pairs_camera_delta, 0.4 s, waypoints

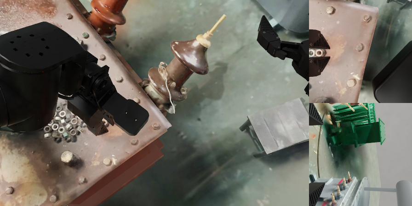R 281 -203 640, -23 -79 57, 97 -23 7, 108. L -114 48 683, 0 35 94, -63 73 -27, 15. Camera 670, 0 -35 -94

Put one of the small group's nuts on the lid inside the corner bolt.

L: position x=+12 y=-7 z=-14 rotation rx=-0.1 ry=-0.7 rz=-1.9 grip=-15
